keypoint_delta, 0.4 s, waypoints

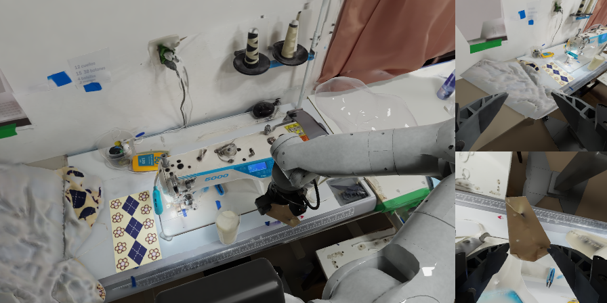R 130 779 400, -4 100 7, -88 0 -48, 70. L -556 624 96, 16 59 79, 98 2 -21, 79. Camera 892, 0 80 60, 100 0 0

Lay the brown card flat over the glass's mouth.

R494454494489500501502498504
